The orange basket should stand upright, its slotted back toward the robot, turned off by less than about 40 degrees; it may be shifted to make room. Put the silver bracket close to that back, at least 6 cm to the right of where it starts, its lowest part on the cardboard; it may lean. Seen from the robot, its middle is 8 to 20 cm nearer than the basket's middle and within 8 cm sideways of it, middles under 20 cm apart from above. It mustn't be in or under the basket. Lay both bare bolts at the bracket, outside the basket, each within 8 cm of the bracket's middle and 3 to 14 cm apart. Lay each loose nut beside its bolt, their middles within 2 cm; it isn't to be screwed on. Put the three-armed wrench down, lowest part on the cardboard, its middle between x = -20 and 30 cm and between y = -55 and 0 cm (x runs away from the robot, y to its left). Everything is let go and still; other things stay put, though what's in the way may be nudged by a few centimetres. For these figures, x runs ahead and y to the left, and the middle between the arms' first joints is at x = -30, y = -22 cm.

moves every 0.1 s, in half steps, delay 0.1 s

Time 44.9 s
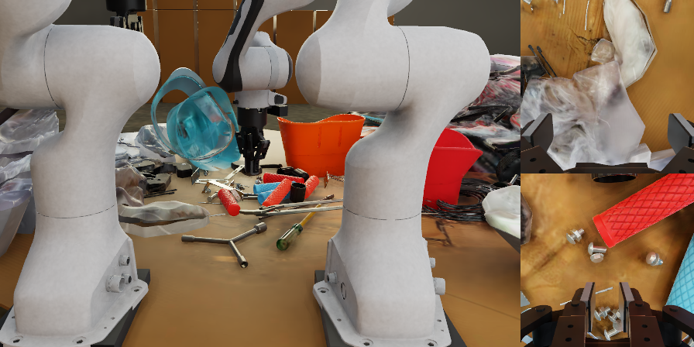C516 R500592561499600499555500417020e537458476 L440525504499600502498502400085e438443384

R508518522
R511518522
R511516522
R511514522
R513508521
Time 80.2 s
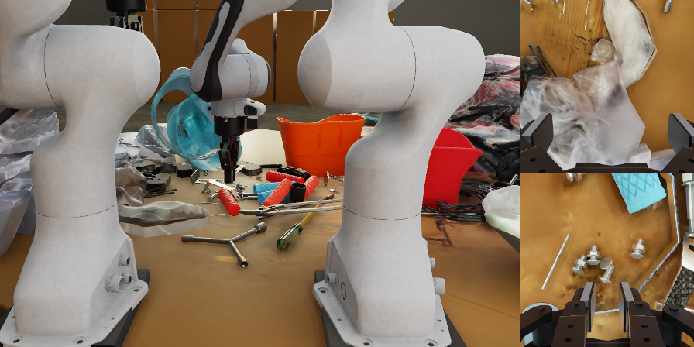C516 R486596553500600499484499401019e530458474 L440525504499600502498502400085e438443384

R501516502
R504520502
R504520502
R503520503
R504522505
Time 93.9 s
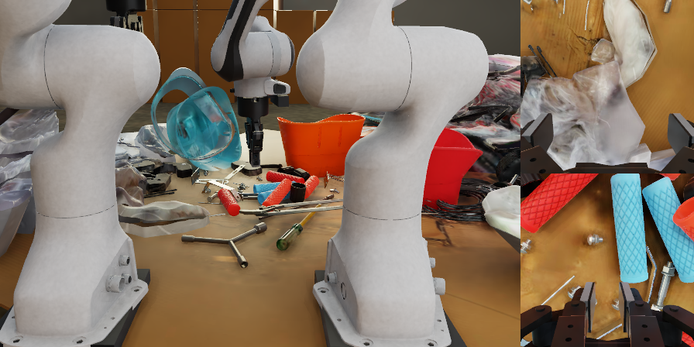C516 R502583550503600501519500402020e537449465 L440525504499600502498502400085e438443384

R432542513497496505500
R436542515
R452546515
R465548514
R476548515
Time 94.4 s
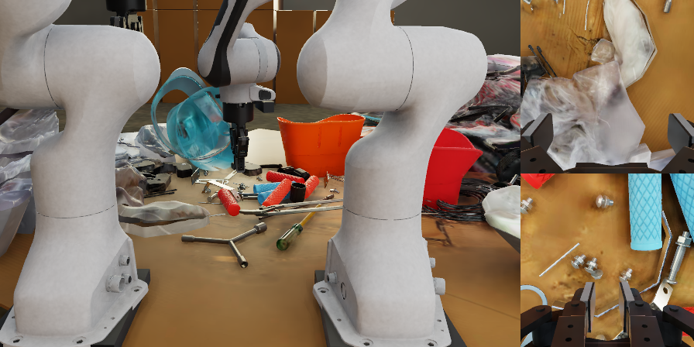C516 R492587550501600500524500403020e534452468 L440525504499600502498502400085e438443384

R482544516
R483542517
R483540517
R483540517
R485538516
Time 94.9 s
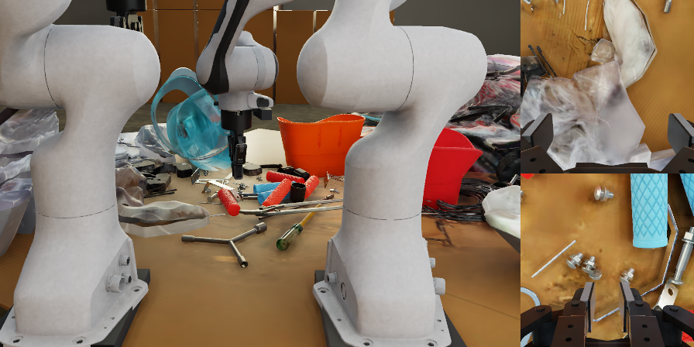C516 R491592550501600498523498403020e533455471 L440525504499600502498502400085e438443384

R485532516
R486526517
R486522517
R489520518
R490518513
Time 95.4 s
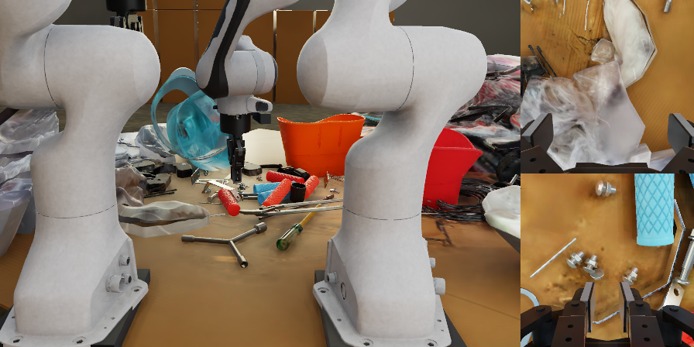C516 R490594550500600498523498403020e533456473 L440525504499600502498502400085e438443384

R495516510
R498508507
R500502503
hold
R502494499
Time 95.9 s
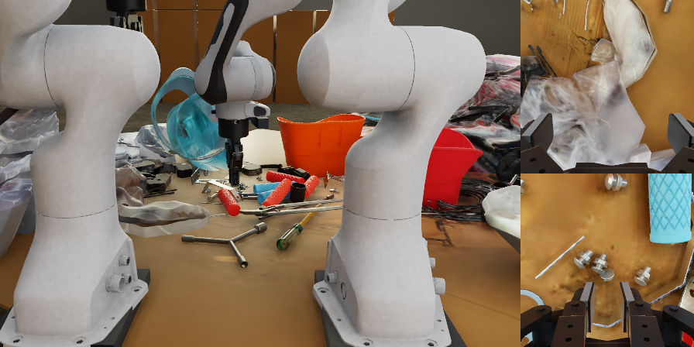C516 R489597552500600499522499402020e531458475 L440525504499600502498502400085e438443384

R502496499
R502496496
R502496496
R502496496
R502496496
R502496496
R502496496
R506500498500488500500
R509504498500478500500
R509504498500480500500
R509504498500484500500
R509510498500490500500
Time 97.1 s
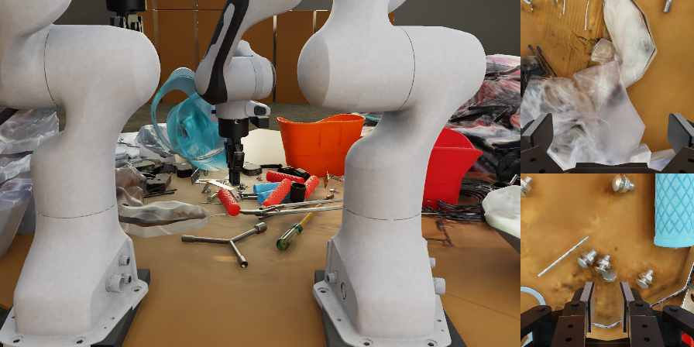C516 R489597552500600500527500404020e531458475 L440525504499600502498502400085e438443384

R507516496500492500500
R507518496498492501500
R506522498498494501500
R506526500498494501500
R504526502501494502500
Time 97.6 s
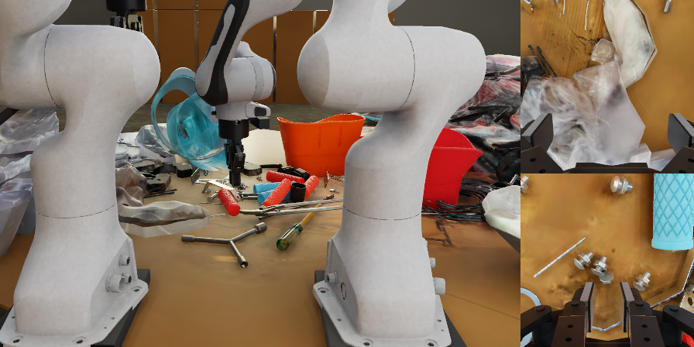C516 R489597552501600500528499404020e531458475 L440525504499600502498502400085e438443384

R505522503501494502500
R505518503501494502500
R504514502
R504512502
R504512502
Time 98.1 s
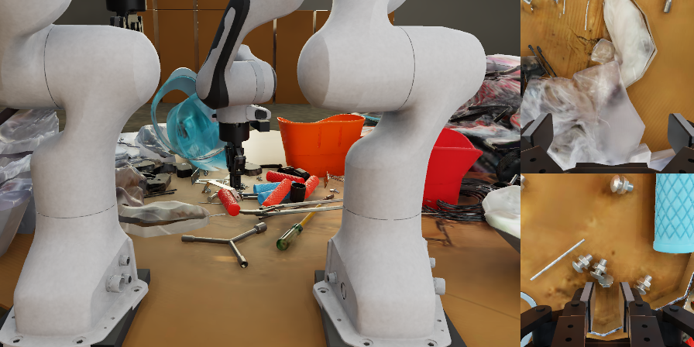C516 R490599552501600500528500404020e531459475 L440525504499600502498502400085e438443384

R504512502
R504508502
R501504502
hold
hold
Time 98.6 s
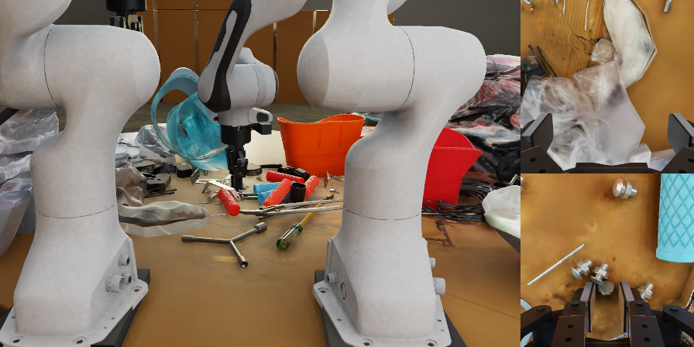C516 R490601552501600500530500405020e531460476 L440525504499600502498502400085e438443384

R496498501
R496498501
R497498500
R497498500
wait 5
R498498501500500500480
R498500501500500500480
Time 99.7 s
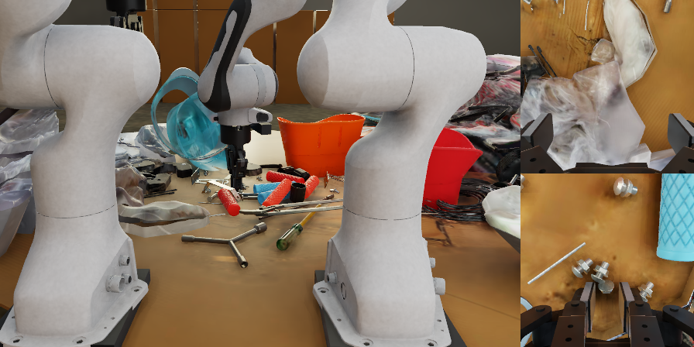C516 R490601552500600500531500405018e531460476 L440525504499600502498502400085e438443384

R498500501500500500484
R500500500500500500489
R500500500499500498489
R500500500499500498489
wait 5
R496474495
R489446494
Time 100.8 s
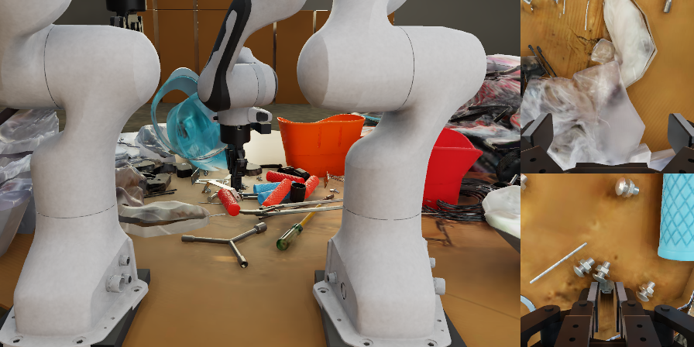C516 R490600552500600500531500405011e531460476 L440525504499600502498502400085e438443384

R502416490500504500490
R520394486501506502490
R552412484501512502490
R582440479500516503490
R601472474497518503490
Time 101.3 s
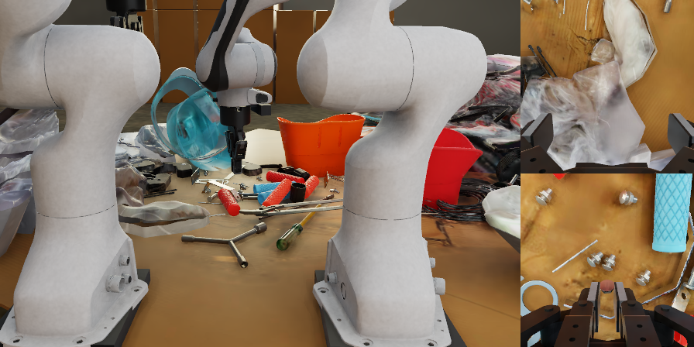C516 R492588554501600501529500404011e533454471 L440525504499600502498502400085e438443384

R582490472497512503490
R580496473497512503490
R580494476500512503490
R588490480501514504490
R572488483502512506490
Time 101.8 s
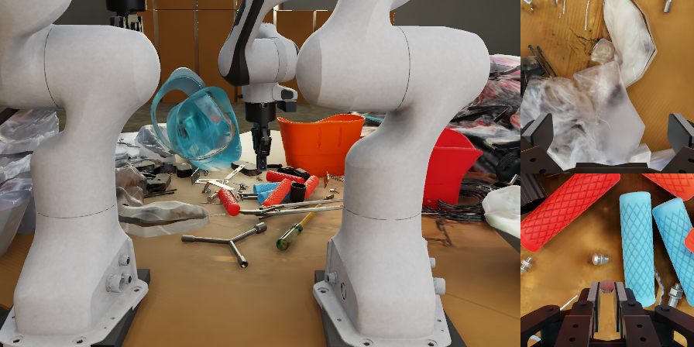C516 R508587552502600498521498402011e539451468 L440525504499600502498502400085e438443384

R575488486504512505490
R579488488504514505490
R589490487504514505490
R570490487505512506490
R575490489507512505490
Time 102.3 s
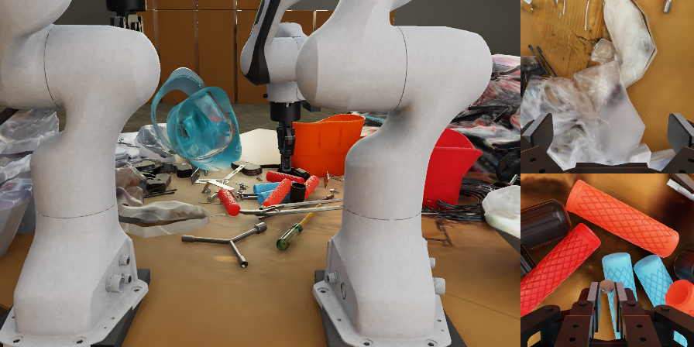C516 R523587552502600497513497401011e543449467 L440525504499600502498502400085e438443384

R577490489507512505490
R586490489505514503490
R567490490505512503490
R572490491505512503490
R574490491507514505490
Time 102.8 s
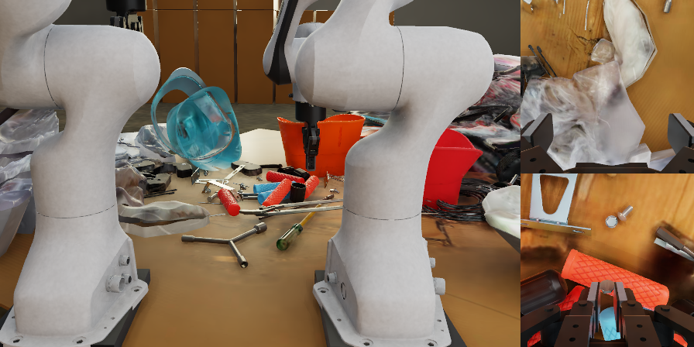C516 R537587552503600497506497400011e547448466 L440525504499600502498502400085e438443384

R584490494505514506490
R567490492507512505490
R567506492505510503490
R557520493505510503490
R553528494505508503490
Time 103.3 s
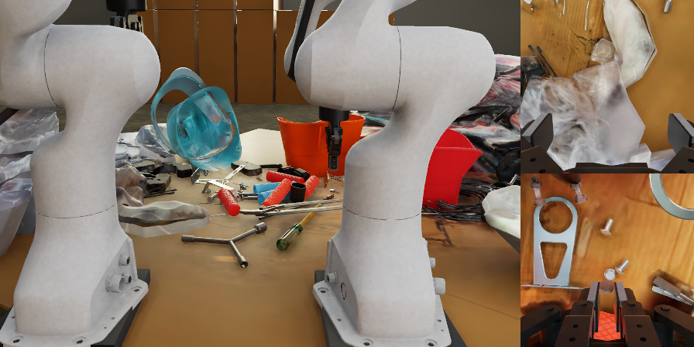C516 R552587553502600497498497400011e551448466 L440525504499600502498502400085e438443384

R537526494505506503490
R521536497505504503490
R509540498507502505490
R502540499505502503490
R502538499504502505490
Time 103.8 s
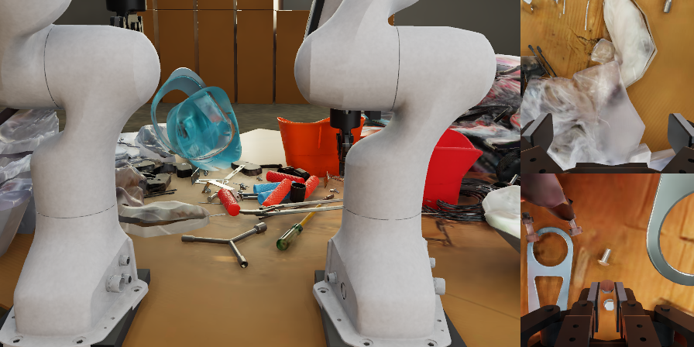C516 R558592552502600498495498400011e553450468 L440525504499600502498502400085e438443384

R503530500504502505490
R504524502505502503490
R504522505505502503490
R505518506505502503490
R505520506505502503490
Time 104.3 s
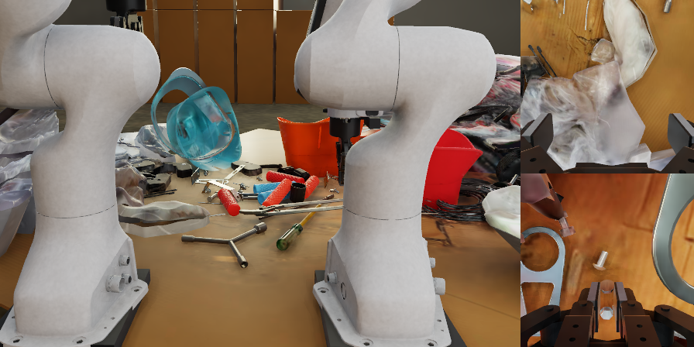C516 R557596551501600497495497400011e553452471 L440525504499600502498502400085e438443384

R505522506505502503490
R505518506505502503490
R507514508505502503490
R507508508505502503490
R505506509507502502490
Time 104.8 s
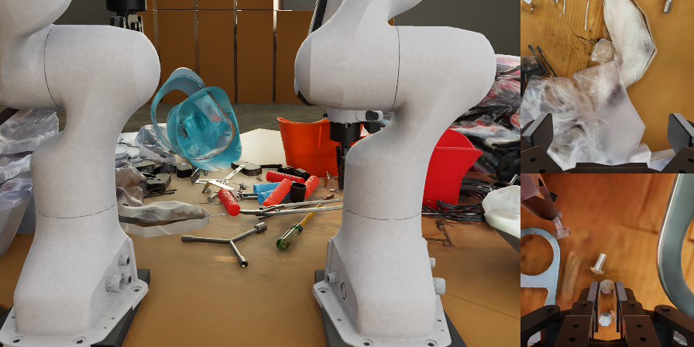C516 R557599551501600497495497400011e554453472 L440525504499600502498502400085e438443384

R505504509507502502490
R504504507505502503490
R505504503
R503504500
hold
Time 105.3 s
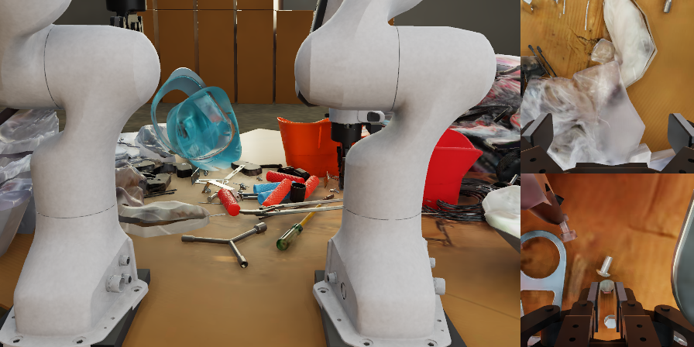C516 R558600552500600499494499400011e554454473 L440525504499600502498502400085e438443384

hold
hold
R497498497
R497498497
R497498497
R497498497
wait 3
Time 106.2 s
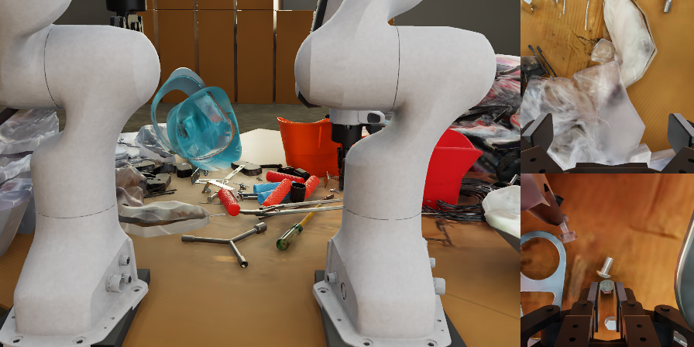C516 R558600552500600500494500400011e554454473 L440525504499600502498502400085e438443384

hold
R506498498
R510500499
R509500498
R507500499
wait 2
R502500499500500500514
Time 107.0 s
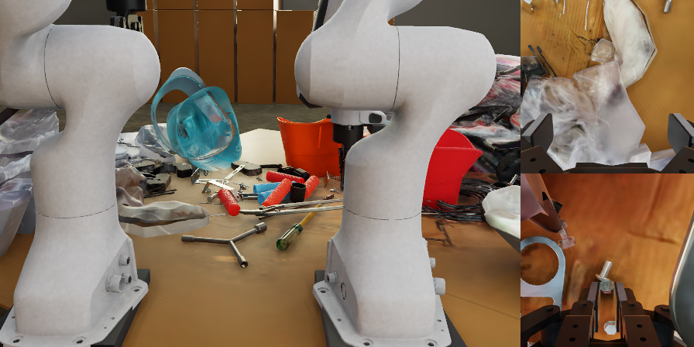C516 R559600552500600500494500400011e554454473 L440525504499600502498502400085e438443384

R502498499500500500509
R502498499500500500509
R501498502
R501476502
R501454502
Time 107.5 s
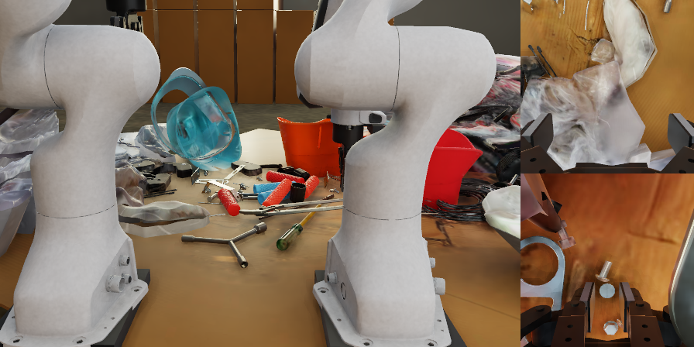C516 R559600552500600500494500400020e554454472 L440525504499600502498502400085e438443384

R499426498500500500540
R493406492499500498540
R474392482497500500536
R458388476496500501527
R440388470496500501518
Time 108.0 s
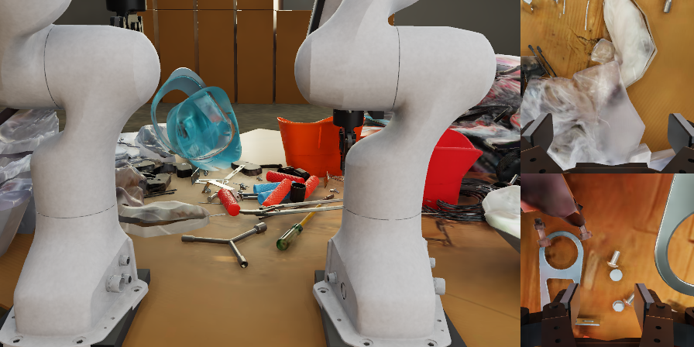C516 R559588554500600502494502400046e553449466 L440525504499600502498502400085e438443384

R429392466494500500509
R446424470
R467454473496504498500
R487482479496506498500
R497498481494508500500
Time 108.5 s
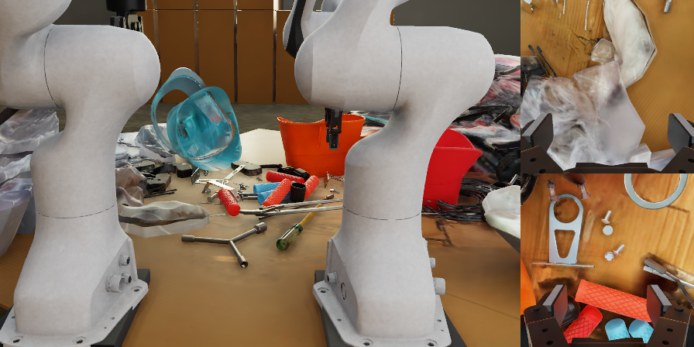C516 R549573552500600502498502400060e550442455 L440525504499600502498502400085e438443384

R498502486494508500500
R499500490494506500500
R498496494496506498500
R499496498
R498494501
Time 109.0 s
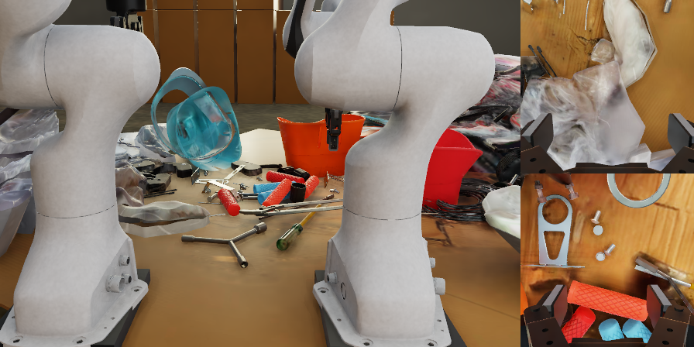C516 R549573550500600500495500400060e550442454 L440525504499600502498502400085e438443384

R500494503
R501494504
R503496503
R504500505
R503502503
